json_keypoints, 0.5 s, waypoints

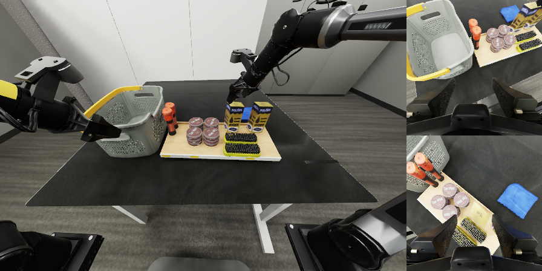R 420 -173 230, 39 30 -87, 58 -81 -2, 78. L 222 222 251, 55 -24 -80, -41 -91 0, 83. Camera -22 -24 439, 73 -2 -68, -4 -100 -1
{"right": {"points": [373.0, -208.3, 334.8, 391.0, -132.7, 230.9, 448.3, -212.3, 229.3]}, "left": {"points": [156.2, 251.6, 346.9, 200.6, 175.2, 250.8, 242.7, 269.2, 250.7]}}

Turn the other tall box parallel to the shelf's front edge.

{"right": {"points": [365.8, -242.8, 320.4, 341.9, -149.9, 231.4, 439.8, -185.7, 228.9]}, "left": {"points": [156.2, 251.6, 347.1, 200.5, 174.7, 251.1, 243.0, 269.7, 251.0]}}
